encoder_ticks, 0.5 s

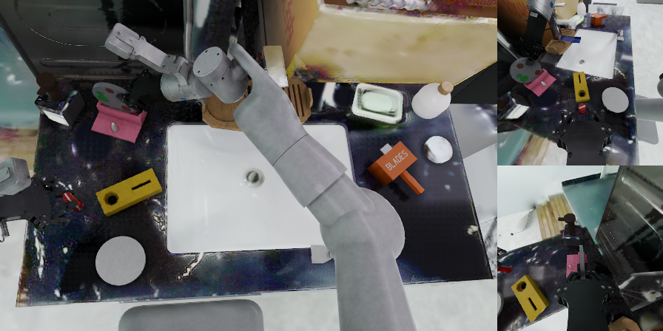R joints 69 7 -66 -50 36 34 42, 594 124 264, 24 73 -64, 95 -32 0, 9. L joints -103 83 127 -105 -57 3 -43, 377 221 254, 27 -74 -62, -94 -34 -1, 16. Camera 161 -5 1012, 34 -14 -93, -7 -99 13
2830,2128,1300,1480,2454,2432,2523,9,871,2997,3495,848,1395,2085,1553,16

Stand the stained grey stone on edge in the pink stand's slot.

2817,2123,1294,1491,2449,2414,2517,0,871,2997,3495,848,1395,2085,1553,0
